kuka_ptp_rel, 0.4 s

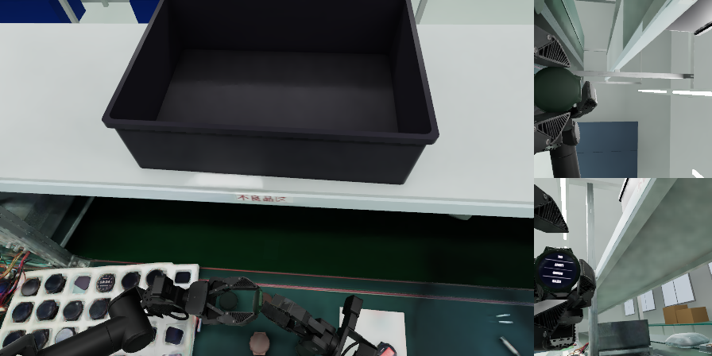R joints 21 -23 -8 -104 -112 67 25, 307 -80 235, 42 86 30, 0 33 -94, 76. L joints -23 43 -66 -96 47 -33 -43, 307 -52 247, 0 -97 25, -100 0 0, 54. Camera 144 -139 1017, 53 9 -84, 8 -99 -6

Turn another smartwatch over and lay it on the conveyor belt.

R: PTP_REL {A1 0.39, A2 1.33, A3 0.77, A4 -1.49, A5 -0.41, A6 -1.34, A7 -1.92}
R: GRIP(72.5)
L: GRIP(12.5)
